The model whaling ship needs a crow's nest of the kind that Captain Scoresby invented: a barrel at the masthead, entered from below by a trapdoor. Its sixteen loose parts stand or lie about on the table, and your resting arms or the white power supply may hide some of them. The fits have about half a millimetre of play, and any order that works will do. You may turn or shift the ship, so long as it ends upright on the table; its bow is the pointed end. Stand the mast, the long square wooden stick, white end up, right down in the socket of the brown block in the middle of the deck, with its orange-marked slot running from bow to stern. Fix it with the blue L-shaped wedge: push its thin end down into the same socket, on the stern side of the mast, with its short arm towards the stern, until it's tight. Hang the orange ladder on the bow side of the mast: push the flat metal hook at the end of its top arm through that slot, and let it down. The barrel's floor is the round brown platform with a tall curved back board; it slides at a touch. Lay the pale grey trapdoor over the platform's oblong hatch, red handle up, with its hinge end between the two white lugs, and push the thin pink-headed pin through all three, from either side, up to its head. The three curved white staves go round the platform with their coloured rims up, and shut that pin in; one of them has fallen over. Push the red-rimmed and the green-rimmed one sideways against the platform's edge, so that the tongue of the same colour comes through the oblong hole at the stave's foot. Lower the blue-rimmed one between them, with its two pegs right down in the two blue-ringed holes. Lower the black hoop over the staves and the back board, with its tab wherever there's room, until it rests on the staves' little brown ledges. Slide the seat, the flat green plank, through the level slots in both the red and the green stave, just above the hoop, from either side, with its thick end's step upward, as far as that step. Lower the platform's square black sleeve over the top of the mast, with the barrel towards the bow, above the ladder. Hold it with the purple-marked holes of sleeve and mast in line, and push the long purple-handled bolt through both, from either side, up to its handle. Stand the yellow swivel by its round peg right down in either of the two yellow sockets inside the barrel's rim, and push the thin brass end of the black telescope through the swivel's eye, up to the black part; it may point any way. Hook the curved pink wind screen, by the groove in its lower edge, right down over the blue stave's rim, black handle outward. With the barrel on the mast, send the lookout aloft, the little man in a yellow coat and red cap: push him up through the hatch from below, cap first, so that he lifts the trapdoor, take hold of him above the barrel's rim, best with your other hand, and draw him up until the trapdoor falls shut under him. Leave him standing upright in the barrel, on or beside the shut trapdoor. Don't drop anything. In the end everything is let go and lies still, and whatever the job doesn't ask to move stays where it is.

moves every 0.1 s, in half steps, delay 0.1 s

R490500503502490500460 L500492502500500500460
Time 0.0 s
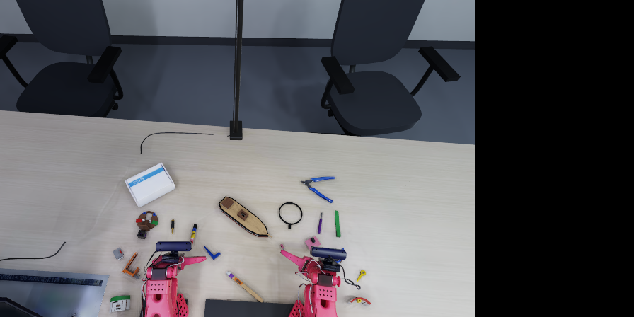C556 R556715306506590543589515457115 L459714308496589545401502487116

R481504507502480498460 L499482506502500500460
R465502511506464497460 L500470514504500499460
R452500515510452499460 L499460520506500501460
R431500510514438500460 L498454531506500501460
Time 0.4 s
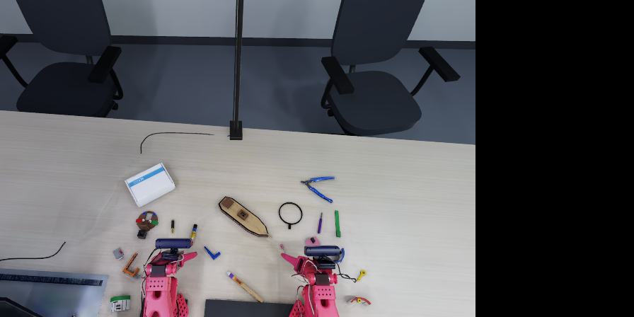C556 R549715308496588548596516478059 L459709310496590544401502487060

R413498503516426500460 L500450538504500499461
R405500486516420502474 L500456542504500499477
R403500472517420504488 L498464543506500501490
R408500455515422508500 L498476531
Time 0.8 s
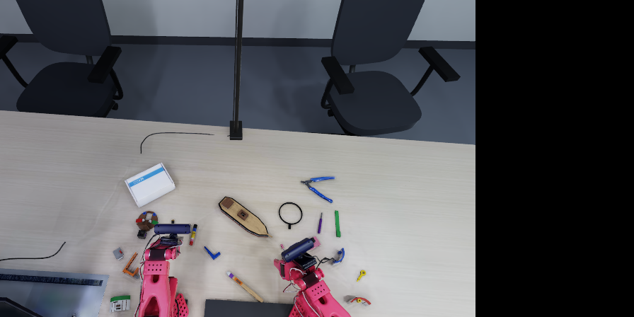C556 R529713306465580549592518536017 L459701317497589545401503488021

R414500440515422508500 L499484522
R433500441513434506500 L500490514
R451502445509446505500 L499492506
R469500458507464505500 L499494504
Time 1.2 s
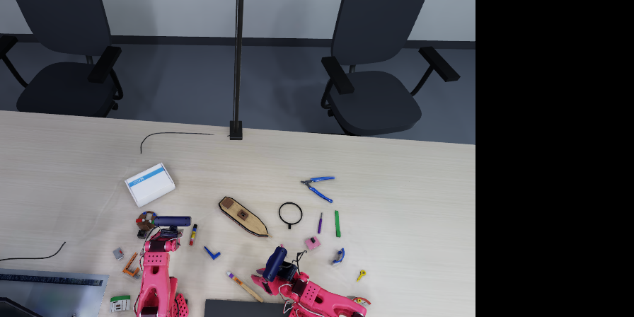C556 R513712294440573532562518576017 L459700320497589546401503488021

R483502470505476503500 L499494504
R494504485502488500500 L499494504
R497504496 L498496502
hold
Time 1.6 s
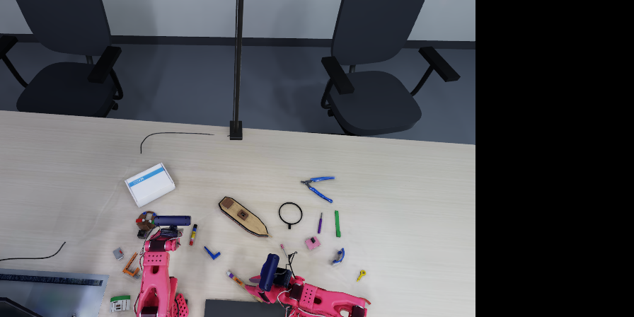C556 R511713290436573527555518582017 L459700320497589546401503488021

hold
hold
hold
hold
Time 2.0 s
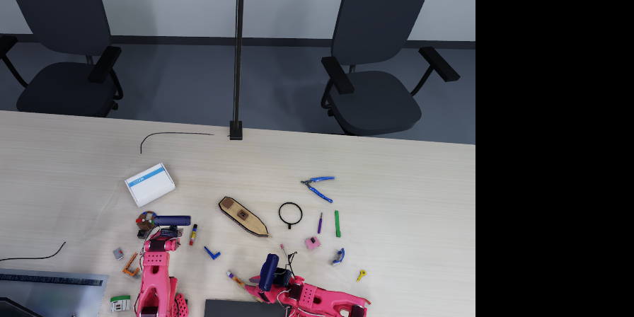C556 R511712290436572527554518582017 L459699320497588547401503488021

hold
hold
R498498502499500496506
R494496503499500494506
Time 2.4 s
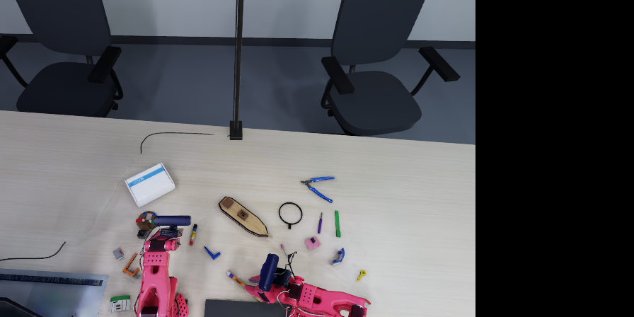C556 R511714290438574526554517582019 L459699320497588547401503488021

R489494506496500484500
R487498506490500475500
R479500509487500468500
R477502511486500460500
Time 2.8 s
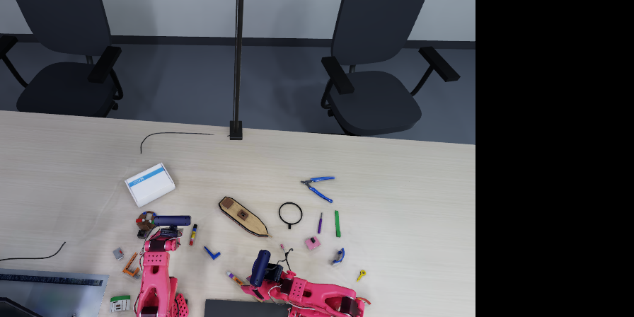C556 R508714291452585520557513581023 L459699320497588547401503488021

R475500512486498460500
R475502512486498460500
R477500509486500464500
R477498509487500468500
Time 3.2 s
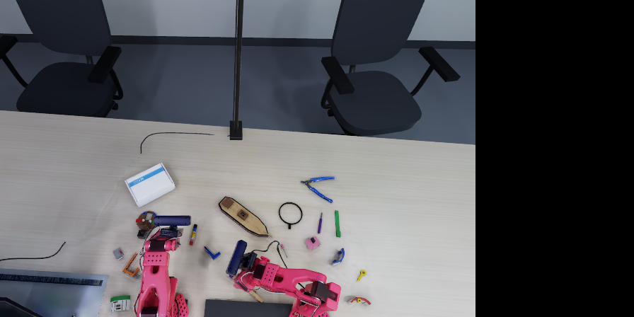C556 R504715294484598508559503581023 L459699320497588547401503488021

R481498509490500473500
R485500506493500479500
R489502506494500485500
R492504503496500488500
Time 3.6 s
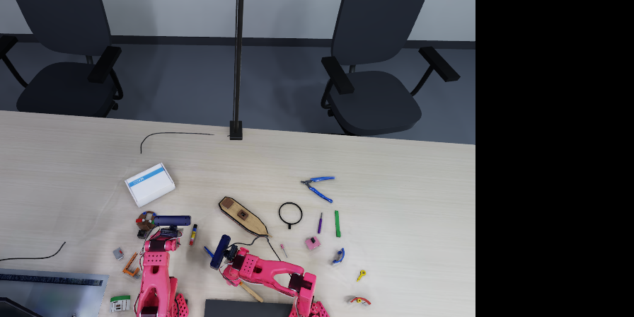C556 R501716295498600503559499581023 L459699320497588547401503488021

R496510503497500492500
R500518500
R500510500
hold
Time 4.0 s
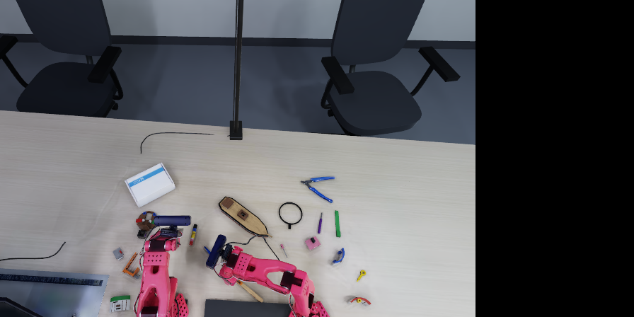C556 R500718295501600502559498581023 L459699320497588547401503488021

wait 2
R502502500
R502504500
R502506500
R500506500500502500500
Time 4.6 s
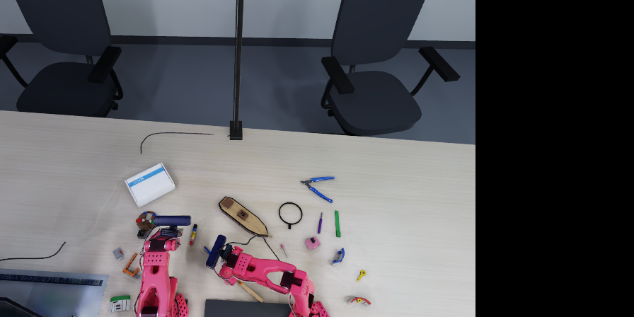C556 R500718295501600502559498581023 L459699320497588547401503488021

R503506504500504500500
R503506506
R503506506500506500500
R502506502
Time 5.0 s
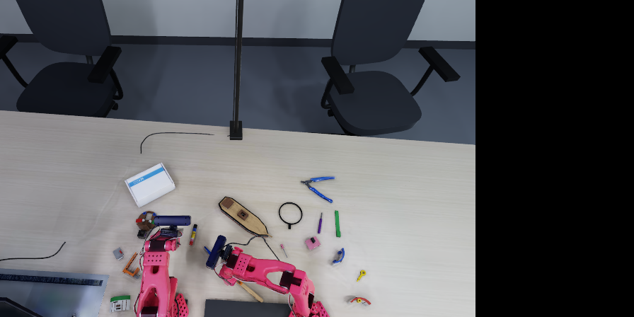C556 R500719295501600502559498581023 L459699320497588547401503488021

R502508502
R502508502
R500500500500500500500
R500500500
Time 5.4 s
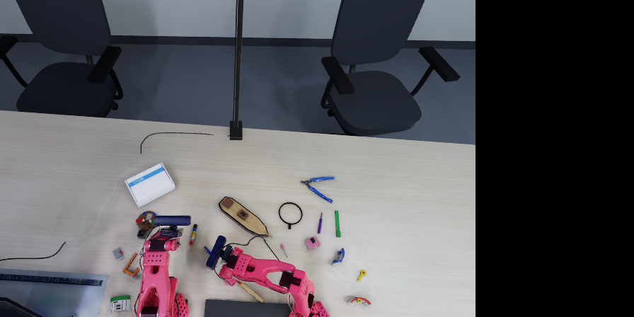C556 R500720295500600502559498581023 L459699320497588547401503488021

hold
hold
R500496500500502500500
R498490498500500502500
R498492498
R500496498
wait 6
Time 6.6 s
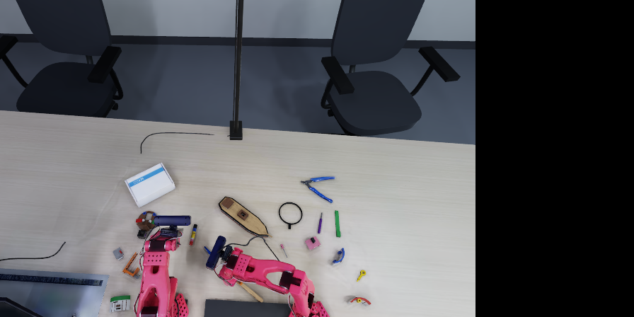C556 R500720295500600502558498581023 L459699320497588547401503488021

R500498500500500500477
R498498500500500500477
R498498500500500500489
R498500500500500502492
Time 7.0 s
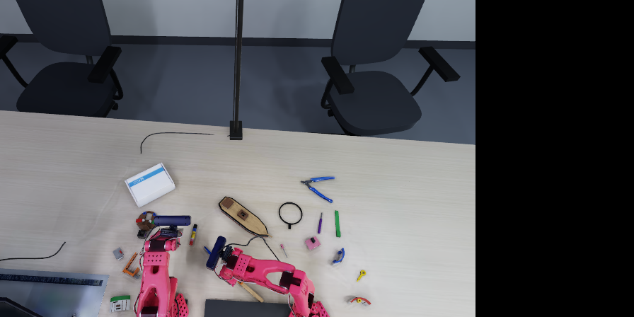C556 R500720295501600502558498581009 L459699320497588547401503488021

R498500500500500502492
R498500500500500500492
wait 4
R500490502
R500482500
R503470508503502508492
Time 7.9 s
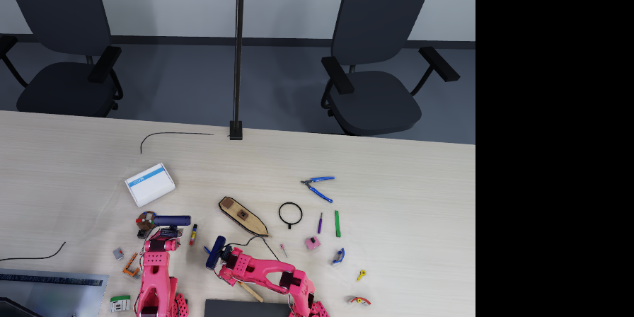C556 R500718295501600502558498581009 L459699320497588547401503488021

R503460518506502515492
R505450532515506534492
R505444544525510549492
R507440547533510558492 L504500501500502500500
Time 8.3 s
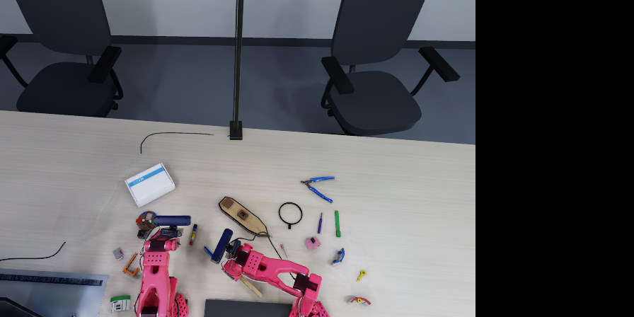C556 R499706300474596514561504579009 L459699320497588547401503488021

R515442546539512557492 L507500503502506502500
R516448550542512554492 L520500511512516502500
R516456550544512550492 L535500521522524501500
R514460551546514548492 L558498522530538500500
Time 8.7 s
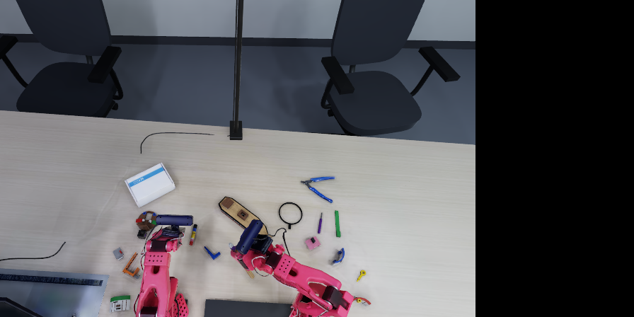C556 R500693310439567543564508577009 L462699323501583555400504496021

R514464551545514544492 L576494523540548498500
R519464546544516538492 L595488512547556493500
R524462541546516536492 L607484500551562488500
R529466530541514530492 L603478483550558484500
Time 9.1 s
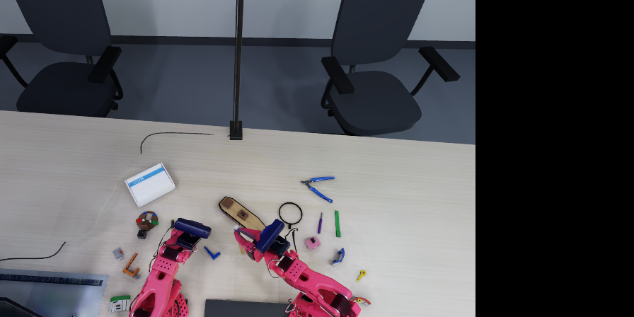C556 R502684320429524566569505572009 L482694327532557576407503537021

R529472520534514523492 L596478467546554481500
R524478513525510517492 L578484468537544480500
R519488507517508508492 L560492469528534484500
R513494506509506503492 L543498479520524487500
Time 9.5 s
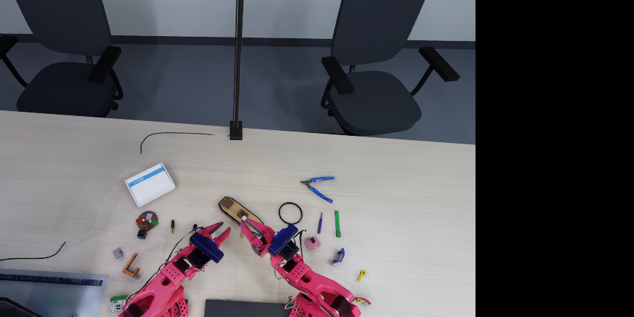C556 R506679322432502573573501568009 L499688321564525573424501565021

R507500505 L533500489516514487500
R507502503 L523504494514510488500
R507500503 L518506495512508488500
R507500503 L511506494509506491500
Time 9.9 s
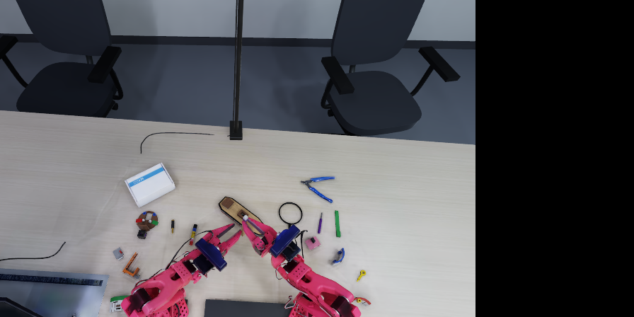C556 R506678322432501573573501568009 L505687321571507570429501571021

R505502503 L509506493507506491500
R505502503 L505508493503504495500
R502502502 L503508493502504498500
L503506493
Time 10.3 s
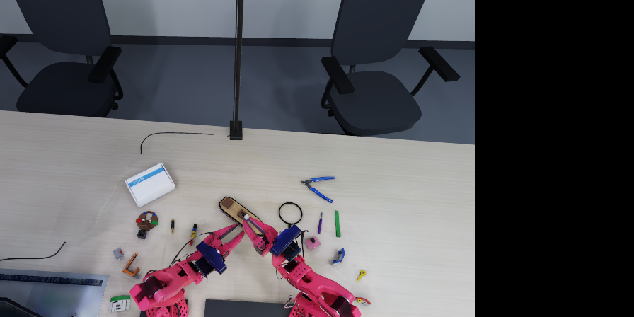C556 R507679323433501574574501567009 L506687320572499569431501572021

L501508494
L499506496
L499506496
L501504496
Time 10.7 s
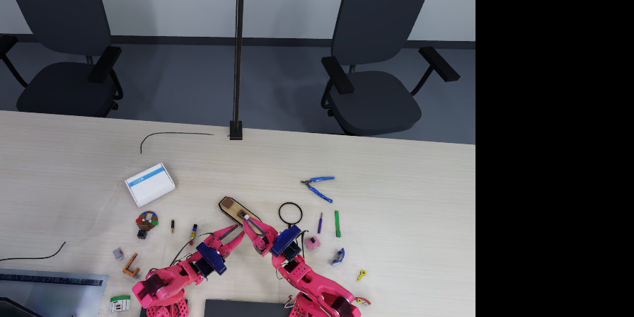C556 R507678323433501574574501567009 L506687320572499569431501572021

L502502498
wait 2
L504500501
L509498507500500498500
L514498512
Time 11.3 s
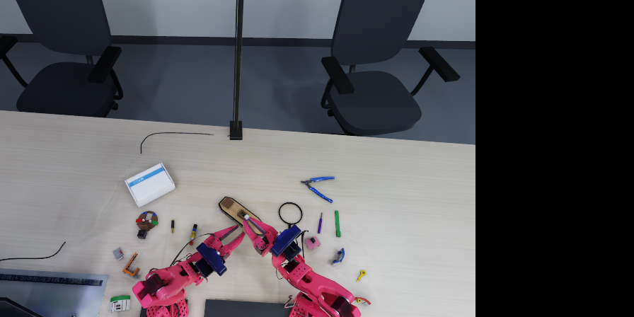C556 R507678323433501574574501567009 L507689320573502568432501573021

L516494512501500496500
L511494508
L509496509
L512498510500500498500
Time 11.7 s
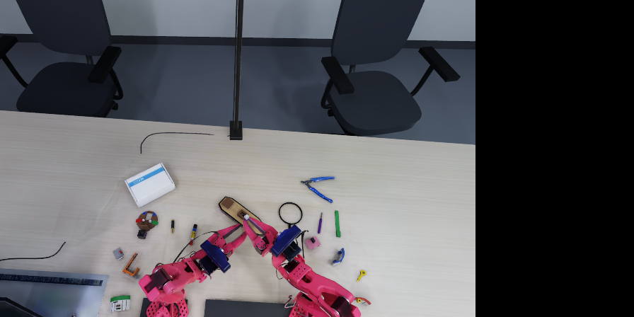C556 R507678323433501574574501567009 L509689322573502568432501573021

L511496508
L511496504
L509496503500502498500
L507494503
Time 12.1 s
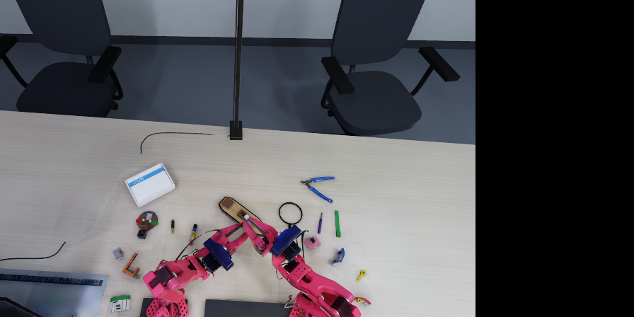C556 R507678323433501574574501567009 L511689322574501568432501574021

L506494501502502500500
L506496501
L504496501
L502494502
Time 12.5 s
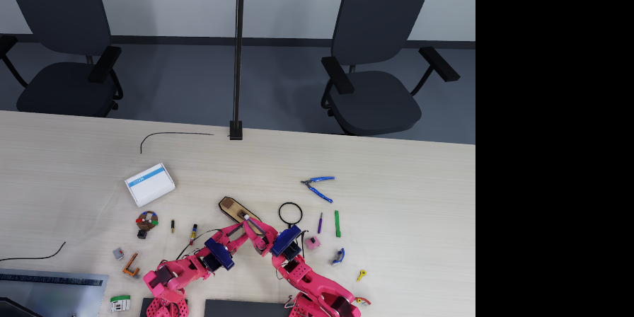C556 R507678323433501574574501567009 L511689322574501567433501574021

L502496502
L502496502
L502494502
L502494502
hold
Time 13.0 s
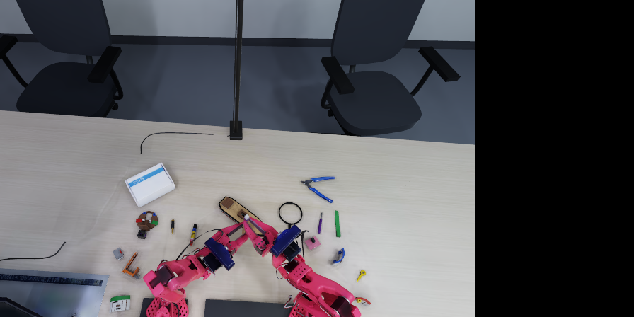C556 R507678323433501574574501567009 L511689323574501567433501574021

hold
hold
L500500500500500500479
L500500500500500500479
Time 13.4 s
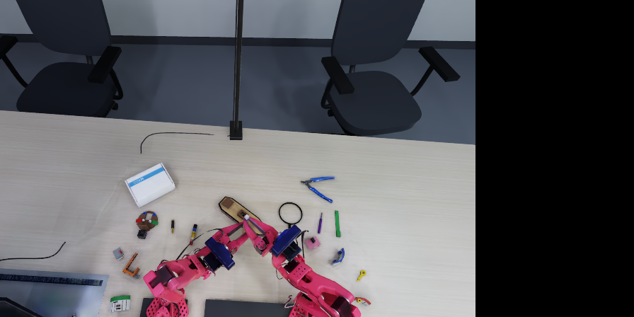C556 R507678323433501574574501567009 L511689323574501567433501574010

L500500500500500500490
L500500500500500500492
L500500500500500500492
L500500500500500500492
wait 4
R500500500500500500514
R500500500500500500509
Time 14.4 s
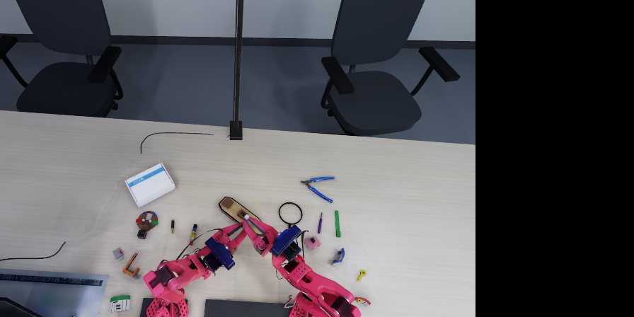C556 R507678323433501574574501567011 L511689323574501567433501574009

R500500500500500500507
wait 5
R502502502
R506504501500502498500
R513504492 L499500504
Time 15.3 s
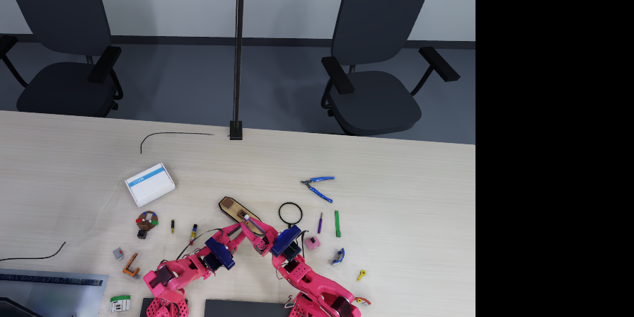C556 R507679323433501574574501567018 L511688323574501567433501574009

R520504485 L495500507500496500492
R522506483496502499500 L498494525502492500492
R522508483 L502490542502488500492
R526518498487508492500 L499498559504484497492
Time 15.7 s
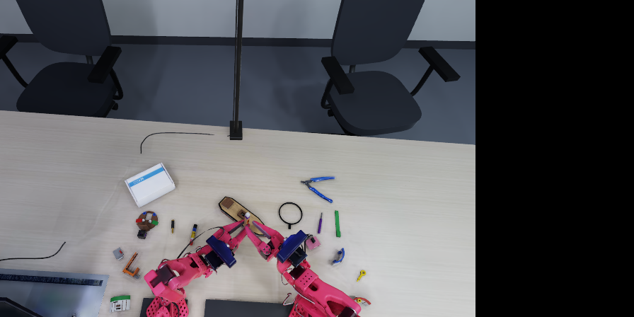C556 R511678319433499574574500567018 L512687327572499570430501572009

R531528516477516483500 L498506567506482497492
R542542524462524473500 L493512560506484497492
R552550525453528469500 L491514550506486497492
R565548517447532468500 L491518534502490500492
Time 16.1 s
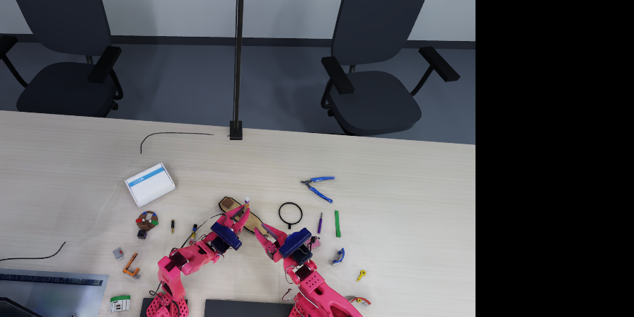C556 R520687323448531580584500555018 L512690339564498577423502564009

R572550507441534468500 L491512524504492499492
R573542491439534473500 L494506513
R575536477438534477500 L495502505
R563524472449530483500 L496498503
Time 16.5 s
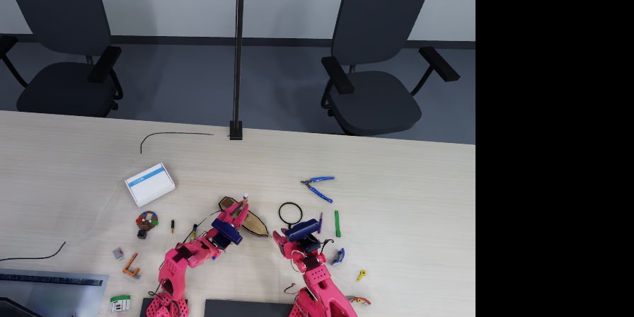C556 R535697321478573565595500533018 L512692341562497579421502562009

R548516471458524488500 L496500503
R533508475469518493500 L494500503
R521502481479512495500 L496500503
R511500490490506498500 L496500503
